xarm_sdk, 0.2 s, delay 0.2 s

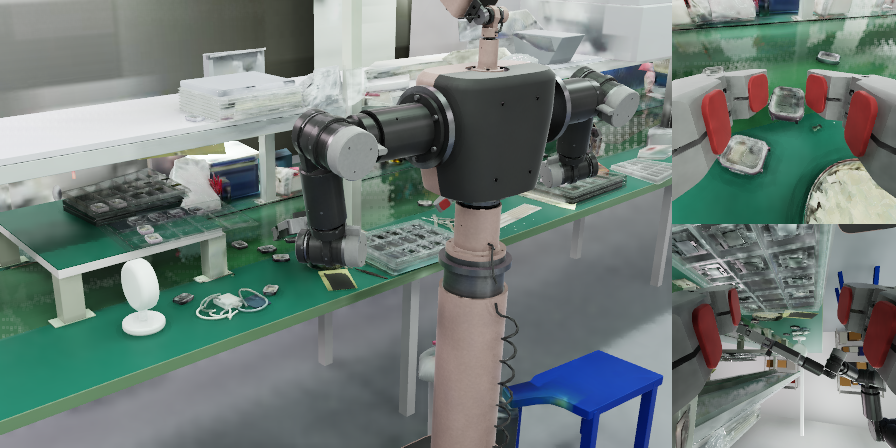R 380 -291 119, 16 79 -59, -98 20 -1, 105. L 650 83 58, 87 -26 -43, -28 -96 0, 33. Base. Camera -1148 1216 860, 76 -55 -34, -59 -81 0
right.set_servo_cartesian([380.0, -290.6, 118.6, -179.3, 53.9, -100.8])
right.set_gripper_position(844)
left.set_servo_cartesian([650.1, 83.3, 58.3, 179.6, -64.8, -16.0])
left.set_gripper_position(263)
base.move(0.0, 0.0, 0.0)

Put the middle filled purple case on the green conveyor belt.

right.set_servo_cartesian([379.9, -290.8, 118.6, -179.4, 53.9, -100.9])
right.set_gripper_position(840)
left.set_servo_cartesian([693.8, 42.1, 35.5, 177.0, -64.8, -18.3])
left.set_gripper_position(255)
base.move(0.0, 0.0, -0.1)
